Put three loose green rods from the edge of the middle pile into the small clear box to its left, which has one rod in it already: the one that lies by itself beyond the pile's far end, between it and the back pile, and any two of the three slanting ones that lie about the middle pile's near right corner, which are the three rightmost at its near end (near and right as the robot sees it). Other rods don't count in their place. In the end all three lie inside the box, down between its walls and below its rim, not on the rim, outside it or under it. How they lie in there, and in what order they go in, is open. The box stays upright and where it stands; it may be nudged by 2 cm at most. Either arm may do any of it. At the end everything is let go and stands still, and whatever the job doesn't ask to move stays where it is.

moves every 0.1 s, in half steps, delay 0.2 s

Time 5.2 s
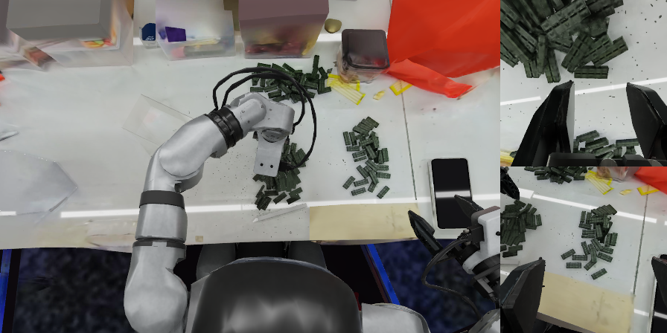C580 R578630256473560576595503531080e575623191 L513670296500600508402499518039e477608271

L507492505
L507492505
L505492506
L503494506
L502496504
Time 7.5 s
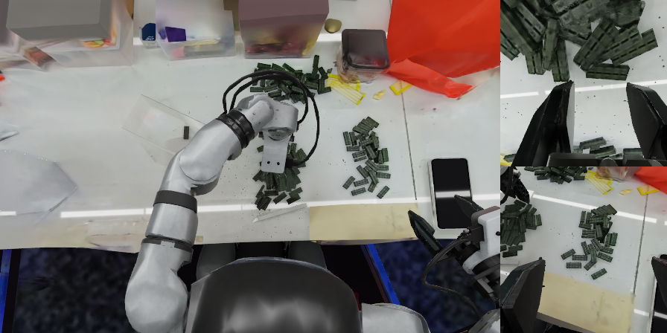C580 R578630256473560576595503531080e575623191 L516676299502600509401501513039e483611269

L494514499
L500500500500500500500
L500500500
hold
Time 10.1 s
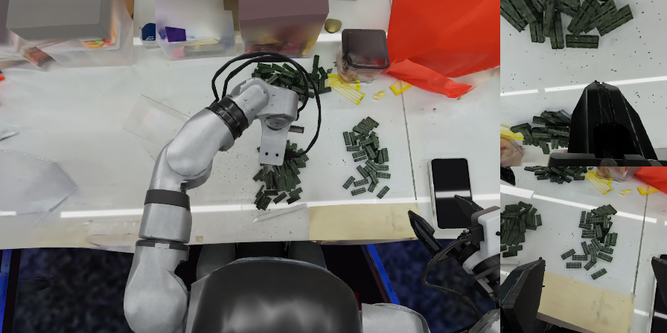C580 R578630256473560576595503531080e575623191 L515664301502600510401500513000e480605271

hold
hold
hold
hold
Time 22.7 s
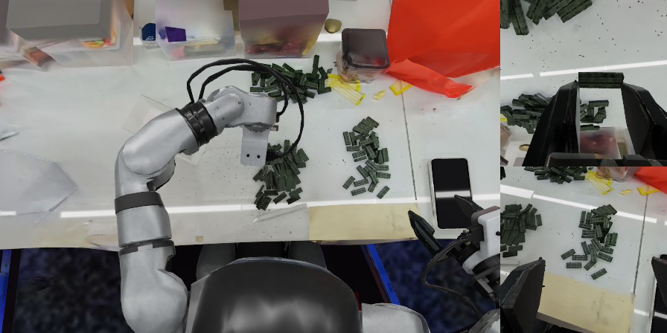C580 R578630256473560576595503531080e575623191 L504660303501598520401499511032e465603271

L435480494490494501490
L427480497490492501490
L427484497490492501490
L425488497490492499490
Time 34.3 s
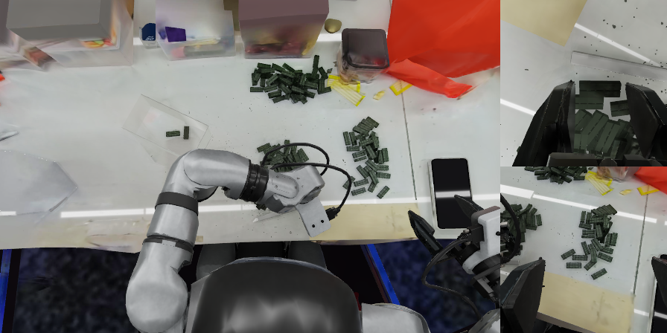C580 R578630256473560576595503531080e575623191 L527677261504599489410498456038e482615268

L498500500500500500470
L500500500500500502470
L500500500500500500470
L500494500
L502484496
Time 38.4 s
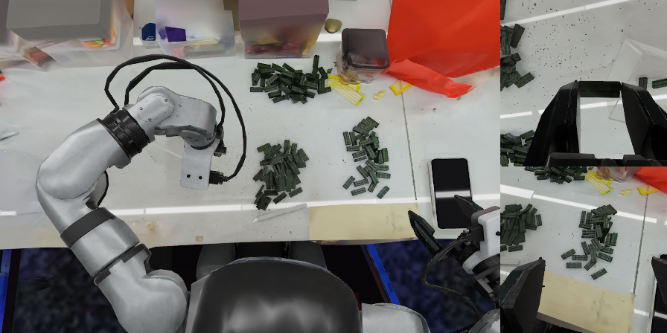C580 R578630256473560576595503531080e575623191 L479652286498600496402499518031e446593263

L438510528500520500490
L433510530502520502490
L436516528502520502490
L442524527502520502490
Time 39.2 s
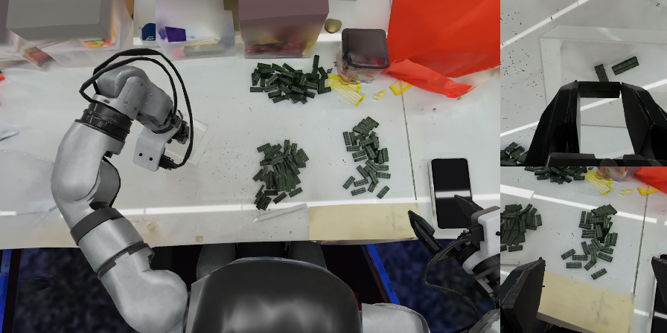C580 R578630256473560576595503531080e575623191 L462659294500600498408501540031e446600264

L496538504e504500504
L494546499
L493542495
L492532499
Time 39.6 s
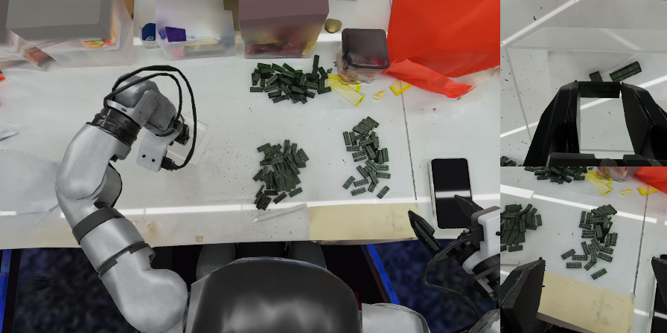C580 R578630256473560576595503531080e575623191 L462667295500600499409500542031e447603264

L490524499
L492522499
L492522499
L492522499
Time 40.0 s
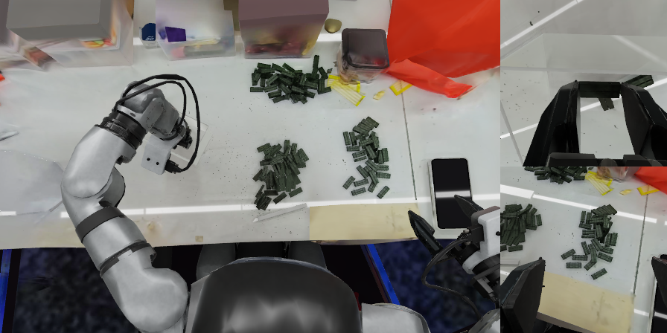C580 R578630256473560576595503531080e575623191 L462671295500600499409500542031e447605264

L490522499
L490518499e506498503
L490512499498500504514e504494504
L492508497498498502509
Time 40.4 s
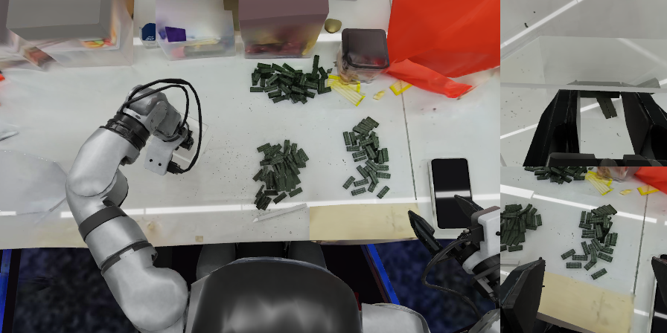C580 R578630256473560576595503531080e575623191 L462674295499600500409499542031e448606264

L495506494498498500506
L496504496
L493504495
L494504497
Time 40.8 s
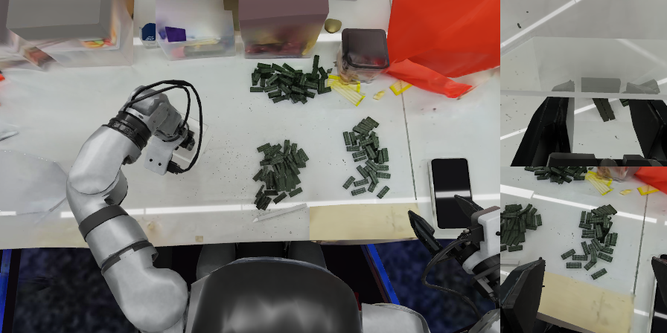C580 R578630256473560576595503531080e575623191 L462675295499600500409499542040e448605264

L496502496
hold
hold
hold
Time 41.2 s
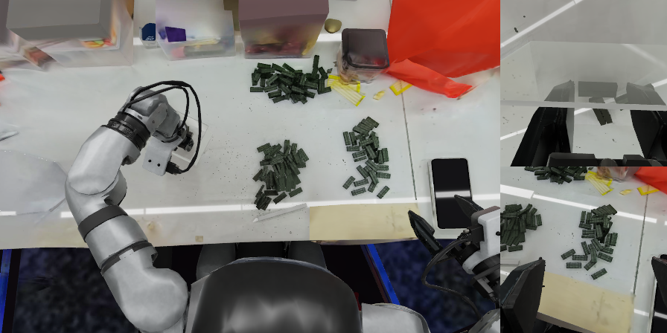C580 R578630256473560576595503531080e575623191 L461675295499600500409499541040e448605264

hold
L500476500
L502452500
L502422500
L506408497
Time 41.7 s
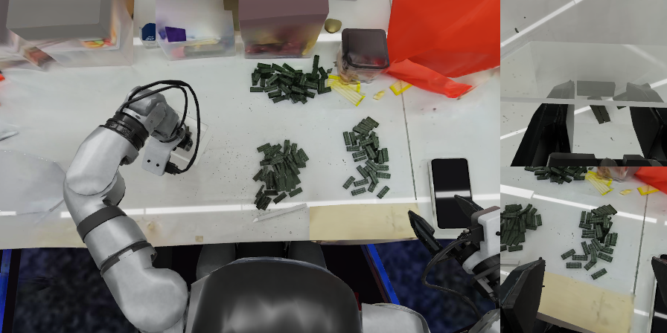C580 R578630256473560576595503531080e575623191 L460673295498600500409499541040e447604264

L511414493496494500500
L519430486494490501500
L546454476494480499500
L565470468494474499500e504464498
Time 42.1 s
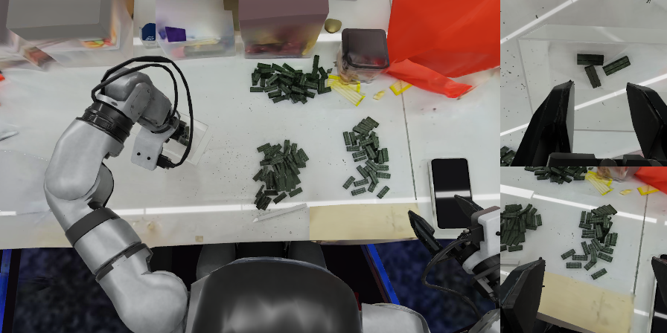C580 R578630256473560576595503531080e575623191 L461657295497600500408497538040e446596263

L554486471494478497500e502472498
L555500467494478497500
L561506466494474499500
L581504464496472498500
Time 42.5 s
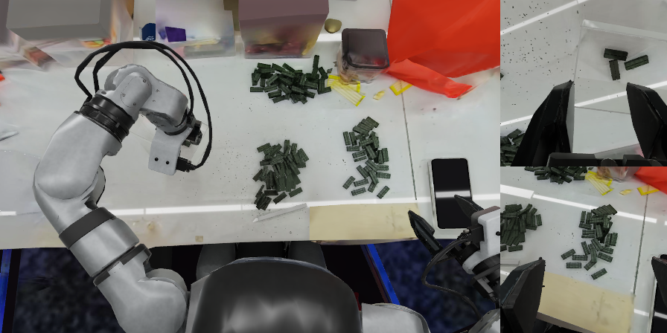C580 R578630256473560576595503531080e575623191 L470653291496600498404497527040e447591264

L554502475496480498500
L554502477498480498500
L562504474498476498500
L579506468498472498500
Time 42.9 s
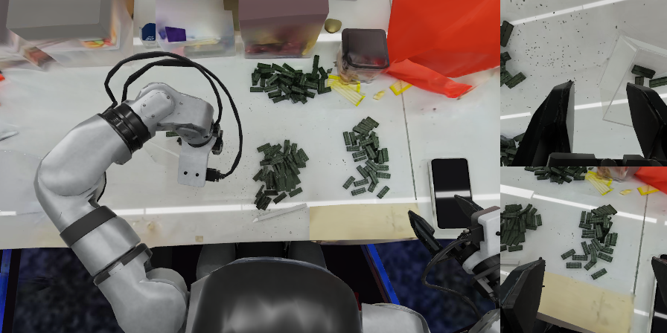C580 R578630256473560576595503531080e575623191 L480654286497600496401498513040e449591265

L554504479498478498500
L554506479498478498500
L562508476498474498500
L579512468498472498500
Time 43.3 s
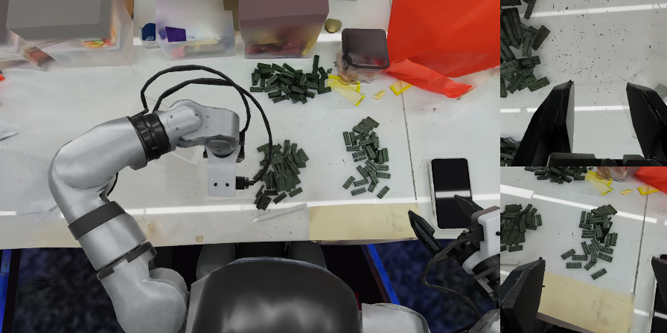C580 R578630256473560576595503531080e575623191 L490656282498600494400498501040e452591267

L552506481500478498500e527520514
L552508481500478498500e529524513
L562510478500476498500
L578512473500472496500
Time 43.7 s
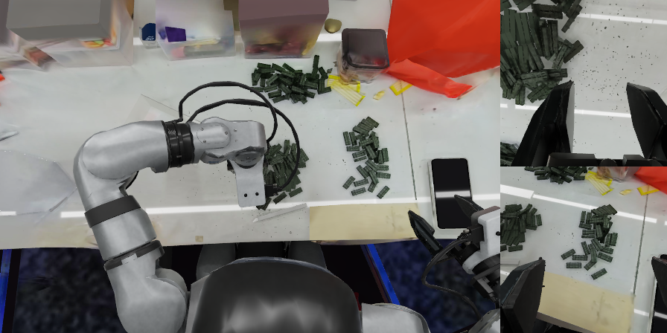C580 R578630256473560576595503531080e575623191 L500659277498600492401497485040e460594270

L551508485500478496500
L551512485500476496500
L560516480500476496500
L568520476500474496500
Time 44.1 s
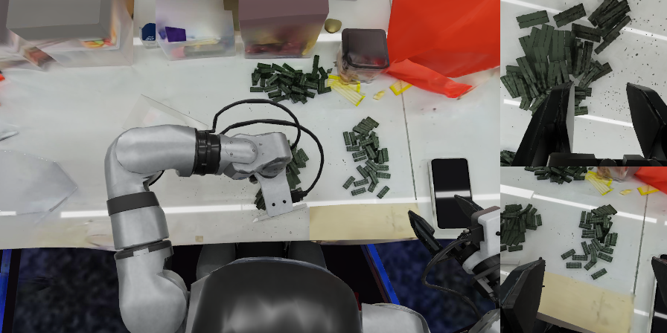C580 R578630256473560576595503531080e575623191 L510661273499600491404497474040e467598272

L551512487500476496500
L541510492500482496500
L537510492500488496500
L535510493502490496500
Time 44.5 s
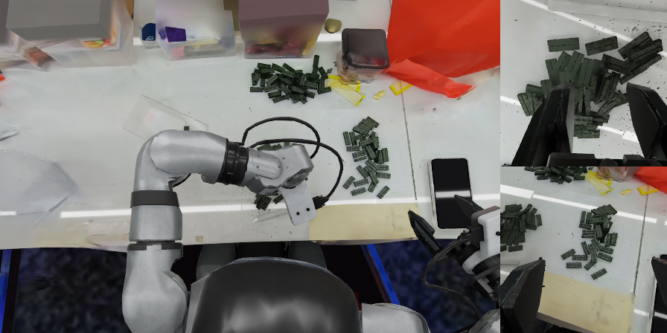C580 R578630256473560576595503531080e575623191 L519665268501600490407497462040e475602272

L532508495502492496500
L526504496502494498500
L524502496500494498500
L522502496500494496500e512518495
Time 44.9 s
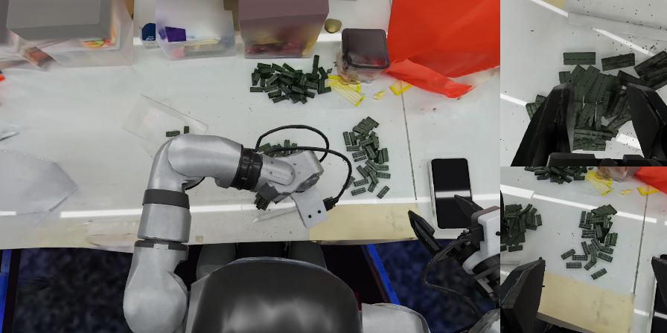C580 R578630256473560576595503531080e575623191 L523668267501600491410497457040e480605271

L522504494500496496500e512518495
L524502498502498496500
L520498502
L514496503
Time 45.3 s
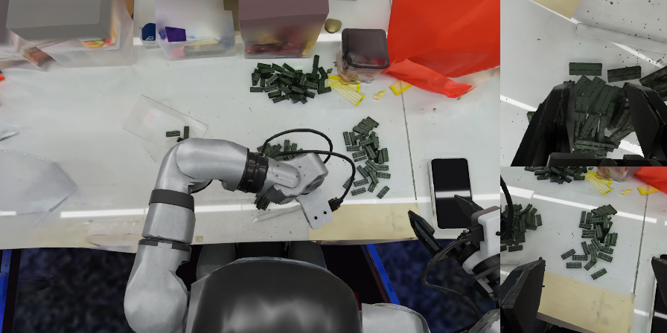C580 R578630256473560576595503531080e575623191 L526669265502599489411497454040e482607271

L510496501
L510496501
L510494501
L510494501
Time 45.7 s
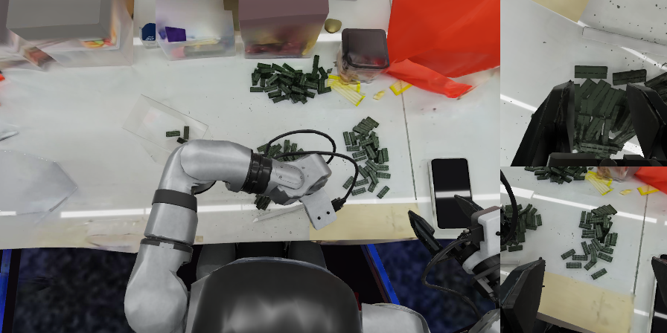C580 R578630256473560576595503531080e575623191 L527669265502599490412497453040e483608270

L508496499
L504498500
hold
hold
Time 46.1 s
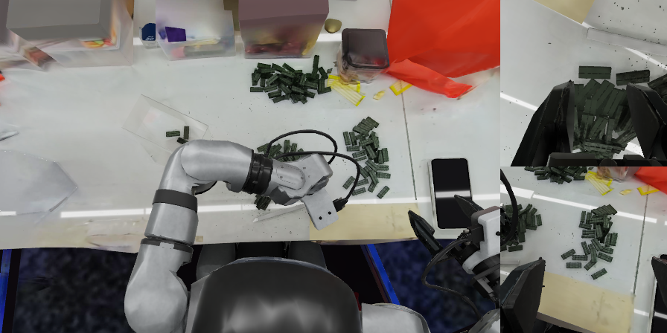C580 R578630256473560576595503531080e575623191 L528669266503599490412498453040e483608270

hold
L500506498500496500500
L500512500500494500500
L500516500500492500500
L500518504502492498500
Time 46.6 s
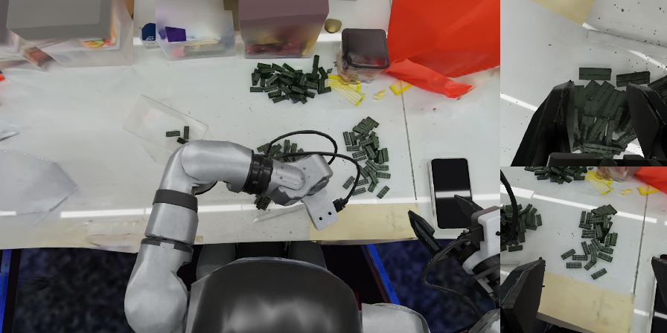C580 R578630256473560576595503531080e575623191 L528670265503599490412498452040e483609270

L500514504502494500500
L498514504
L499514506
L498518502
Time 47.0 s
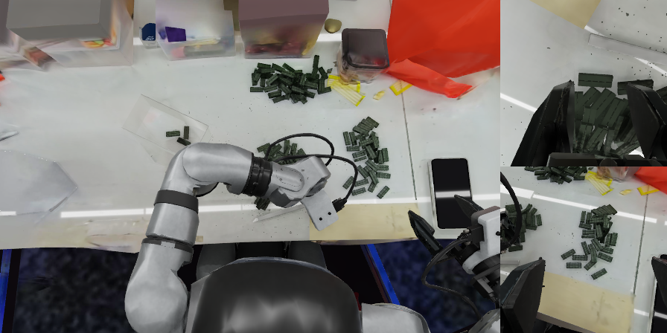C580 R578630256473560576595503531080e575623191 L528672265504599490414499450040e484611270

L498516502
L498518502
L500518502
L498516502
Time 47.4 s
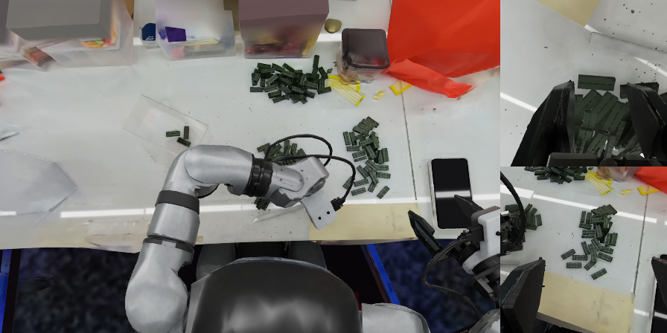C580 R578630256473560576595503531080e575623191 L528675265504599490414498449040e484612269

L498514502
L498512500
L500512502
L500512500
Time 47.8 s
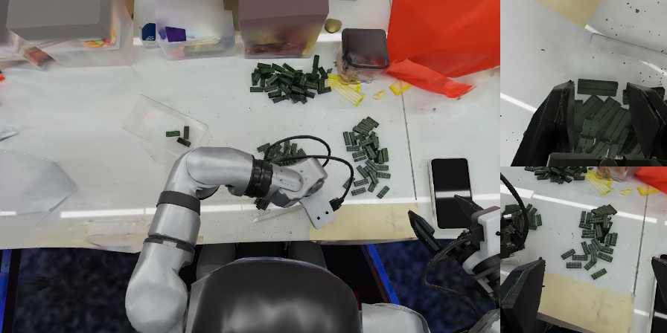C580 R578630256473560576595503531080e575623191 L528677265504599490414498449040e484613269

L500512502
L498512502
L500500500
hold
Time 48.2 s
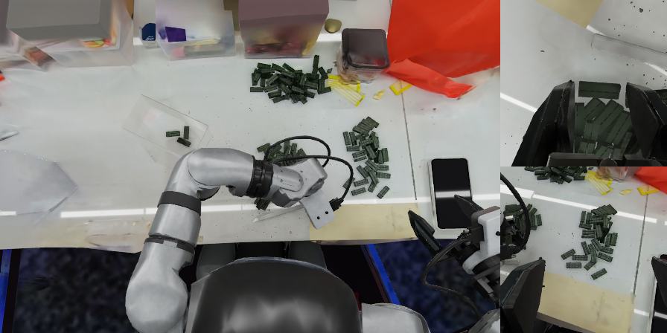C580 R578630256473560576595503531080e575623191 L528677265504599490414499450039e484614268

hold
hold
L500502500500500500462
L500502500500500500462
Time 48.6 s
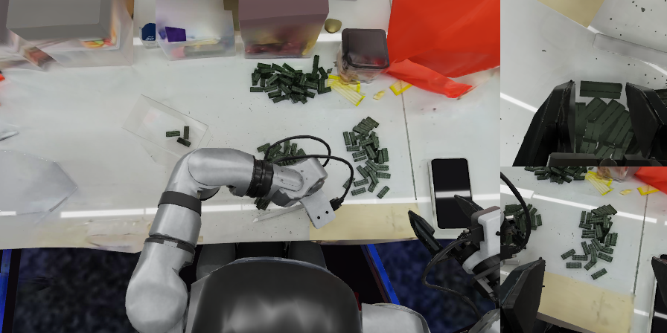C580 R578630256473560576595503531080e575623191 L528677266504599490414499449038e484614268

L498502500498500500470
L498500498498500500470
L500500498500500500470
L502492498
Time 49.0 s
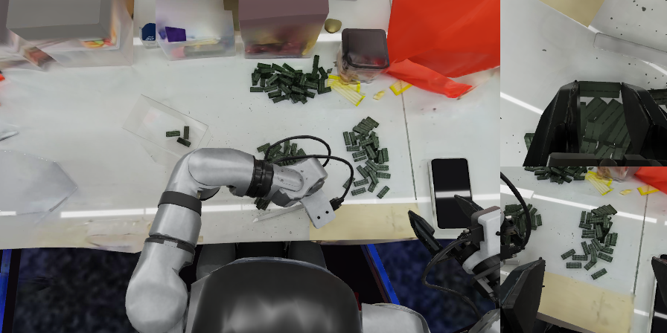C580 R578630256473560576595503531080e575623191 L529677266504599491414499449031e484613268

L504484498
L506470495
L508458495
L505442493
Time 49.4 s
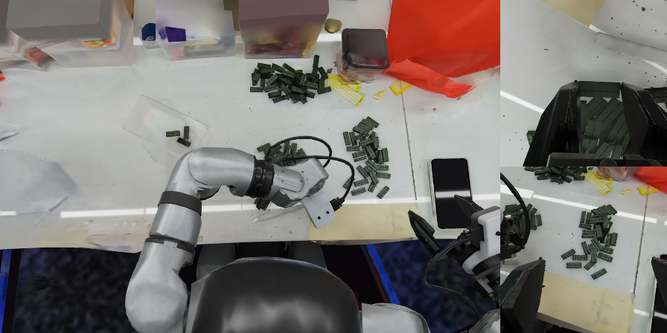C580 R578630256473560576595503531080e575623191 L529675266504600492414499450031e485612269

L502432496
L502454496
L501478494
L502494496
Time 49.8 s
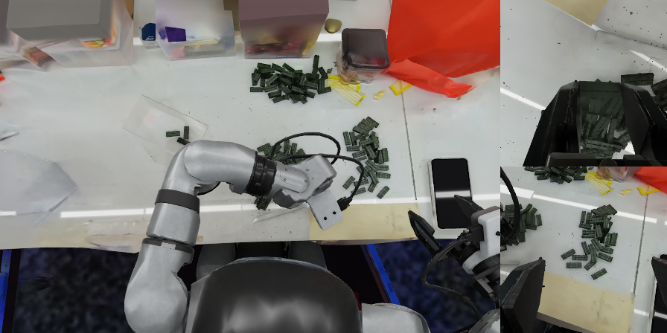C580 R578630256473560576595503531080e575623191 L530667265504600492414500450031e485607270

L502494498
L502496500
L502496500
hold
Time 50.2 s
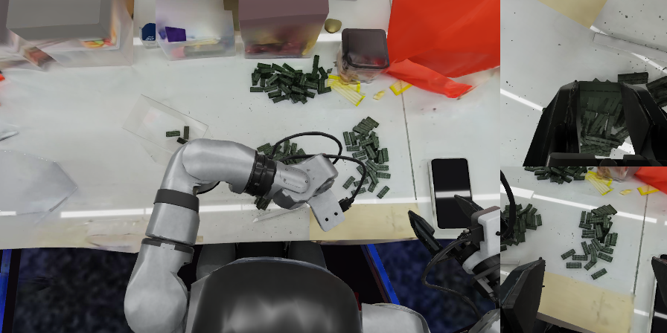C580 R578630256473560576595503531080e575623191 L530666265504600491414499450031e484607270

hold
hold
hold
L477488512500502500490
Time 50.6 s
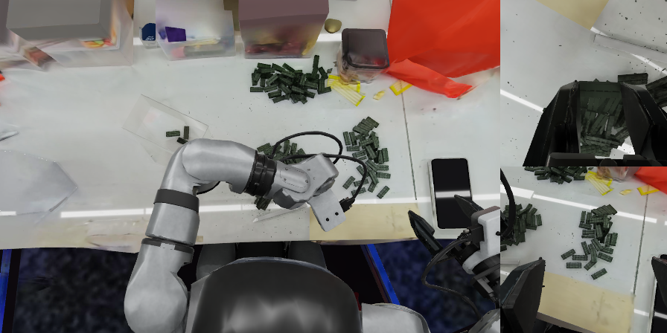C580 R578630256473560576595503531080e575623191 L530665265505599491414499449031e484606270

L454476524502504502490
L438470528502508502490
L438470522502512502490
L440474522502512502490
L440478524502512502490
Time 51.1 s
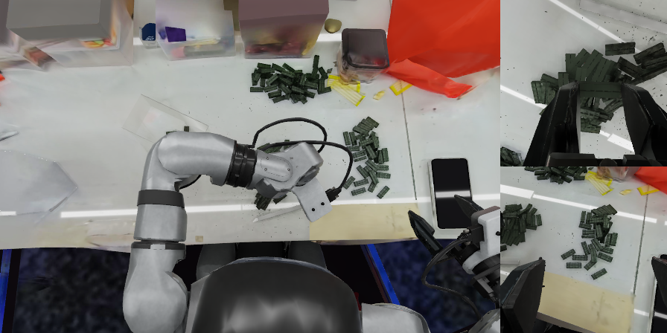C580 R578630256473560576595503531080e575623191 L519660271503600493414499450031e474602272

L434482526502512502490
L431484531504512502490
L454490520504510502490
L454492520504510502490
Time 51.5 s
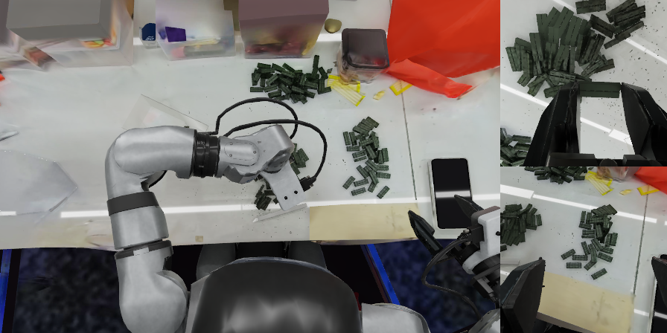C580 R578630256473560576595503531080e575623191 L509657275502600493412499452031e464598271

L444492527504510502490
L429488537506510503490
L452494525504510504490
L450496527504510504490
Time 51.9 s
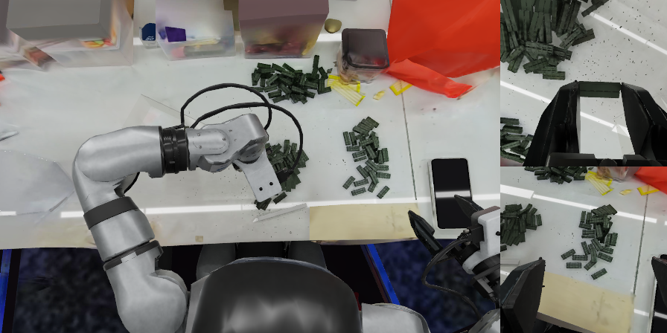C580 R578630256473560576595503531080e575623191 L499655280502600495410499456031e455595268

L441498532504508502490
L425496539504506502490
L448498525502508502490
L448502525502508502490
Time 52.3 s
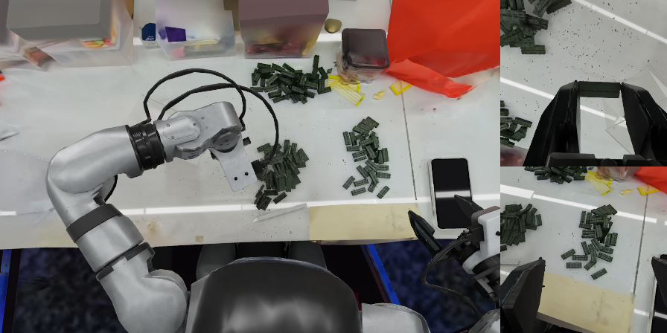C580 R578630256473560576595503531080e575623191 L489653285500600497409499460031e449594265

L439502530502508502490
L423502537504506504490
L444502527502506504490
L444504525502506502490
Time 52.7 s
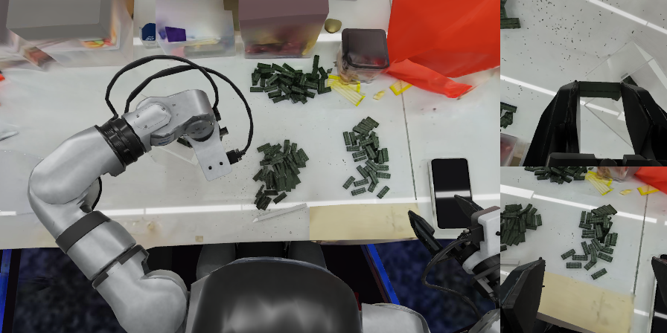C580 R578630256473560576595503531080e575623191 L479652291500600499407500463031e444593262

L435506530502506502490
L421506536502506502490
L440504526
L440506524502504504490
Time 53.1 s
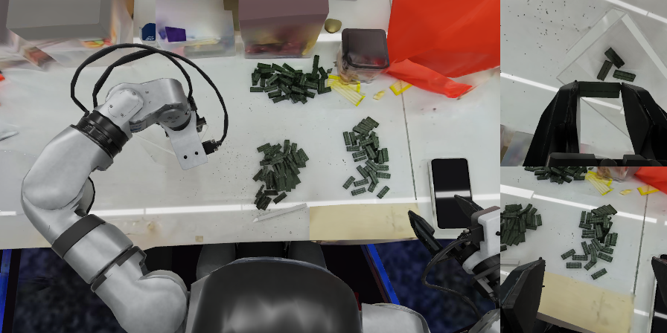C580 R578630256473560576595503531080e575623191 L467652297499600502405500467031e443593260

L436510526502506502490
L425512531502506504490
L423518531502506504490
L422524529
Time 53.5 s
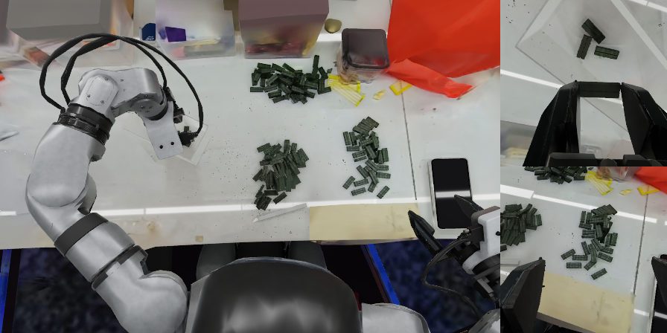C580 R578630256473560576595503531080e575623191 L457653302499600505404500471031e445595262

L437542514500500504490
L445556497497496508490e523530514
L465560493499496506490
L478554498501498506490
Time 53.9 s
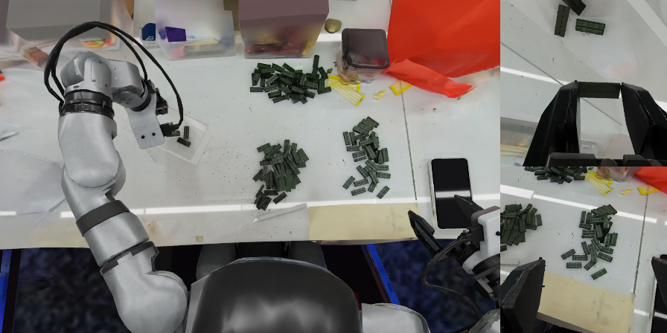C580 R578630256473560576595503531080e575623191 L450658307500600506403502474031e452598267

L482542500
L484536499
L482526498499498506490
L478522496499498508490
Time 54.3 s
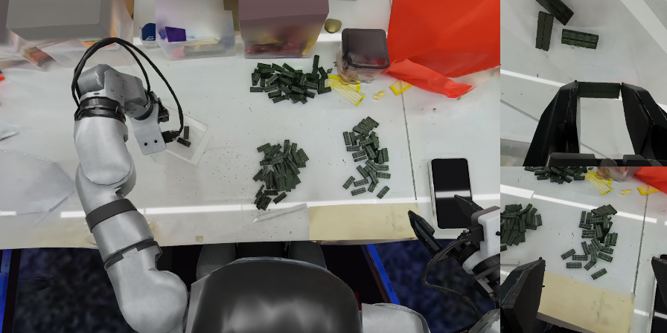C580 R578630256473560576595503531080e575623191 L450668307501600506403503475031e454604268

L478518496499498508490
L478518496499498508490
L480518496499498506490
L478518496499498506490
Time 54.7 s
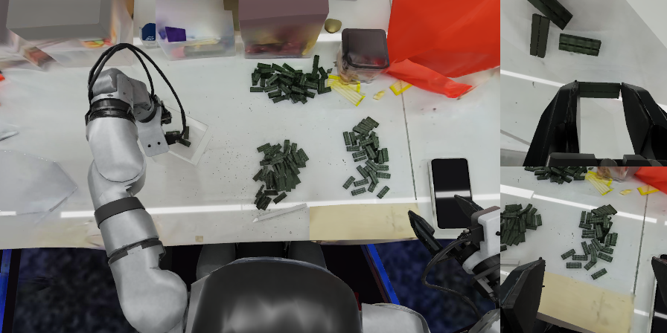C580 R578630256473560576595503531080e575623191 L450672307501600507403503475031e457606268

L478516496499498508490
L476508496497498508514
L476504496497498508508
L476500496497498508506
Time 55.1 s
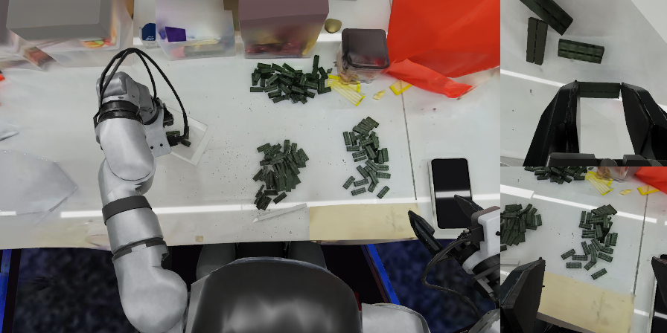C580 R578630256473560576595503531080e575623191 L450674307501600507403503474032e459608269

L478500496497500508500
L479500494497500506500
L479500494497500506500
L484500498496498504500
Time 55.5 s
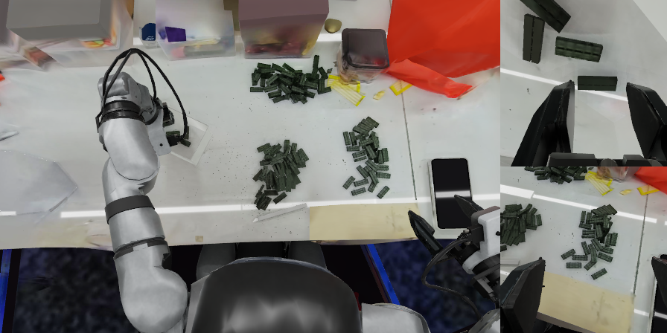C580 R578630256473560576595503531080e575623191 L449675307500600508403502474039e460609269

L490500499
L494500501
hold
hold
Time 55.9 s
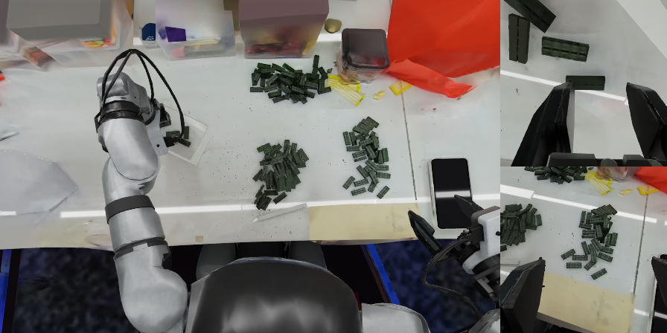C580 R578630256473560576595503531080e575623191 L447674306498600507404500473039e460609269

hold
L502480500
L502460500
L500432500
L498416496e425440473
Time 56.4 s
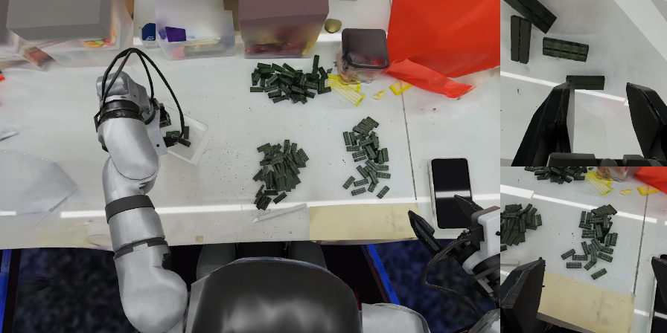C580 R578630256473560576595503531080e575623191 L447671307498600506404500473039e458606269

L501404492502500500540e421440467
L508408483500500498540e426450465
L527402489505506493526
L537400488505510491507
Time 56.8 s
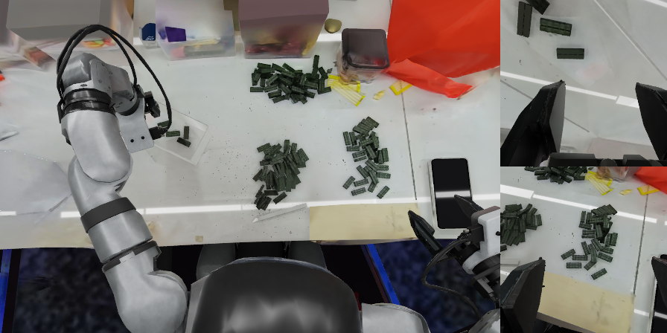C580 R578630256473560576595503531080e575623191 L442658305494600504405495470063e452597267

L520420474503504492500
L526440473501506492500
L523468484499504494500
L520486494499504494500
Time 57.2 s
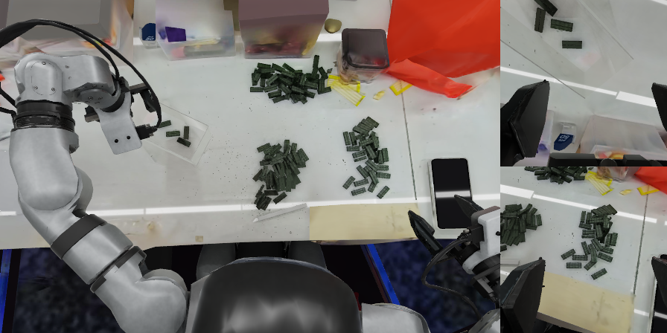C580 R578630256473560576595503531080e575623191 L444642301495600506404497472079e443591260

L516494502501502494500
L514494505503502494500
L514494505503502494500
L513494505503502494500
